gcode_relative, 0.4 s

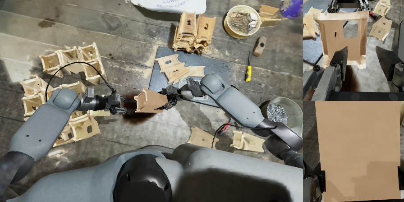R 262 226 230, -37 80 -47, 93 31 -22, 71. L 210 316 302, 21 -83 -52, -92 -35 19, 43. Camera 86 226 1069, 21 2 -98, 21 -98 3

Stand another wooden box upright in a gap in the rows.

T1 G91 G1 X-0.2 Y0.7 Z-0.5 A0.0 B0.0 C0.0 S29.6
T2 G91 G1 X0.7 Y-0.1 Z-0.5 A0.0 B0.0 C0.0 S44.3
